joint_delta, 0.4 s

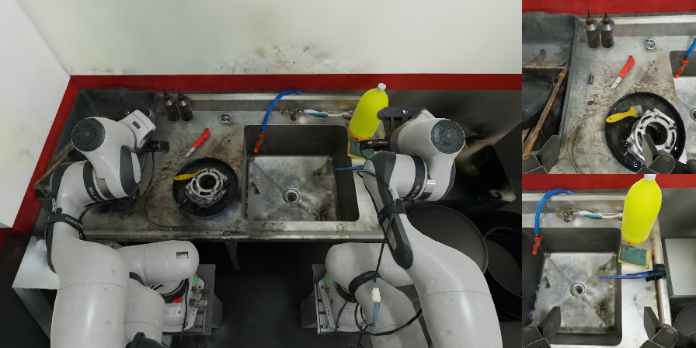R joints -2 -65 -10 -162 -6 127 -7, 349 -363 706, 51 0 -86, 0 -100 0, 89. L joints 8 -64 4 -163 -2 128 10, 350 353 693, 48 0 -87, 0 -100 0, 89. Camera -185 11 1518, 47 -1 -88, 0 -100 1

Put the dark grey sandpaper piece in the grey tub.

L504592497493498588473477
